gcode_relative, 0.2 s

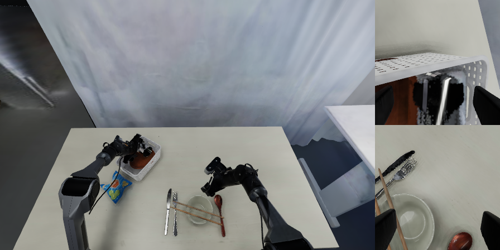R 282 -166 171, 25 43 -87, 71 -69 -13, 83. L 529 193 78, 56 -27 -78, 65 -45 62, 79. Camera -68 -34 955, 66 -4 -75, -3 -100 3

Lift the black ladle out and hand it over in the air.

T1 G91 G1 X4.1 Y6.9 Z0.1 A3.7 B4.2 C-5.8 S83.9
T2 G91 G1 X6.6 Y-3.7 Z-10.8 A0.0 B0.0 C0.0 S80.3
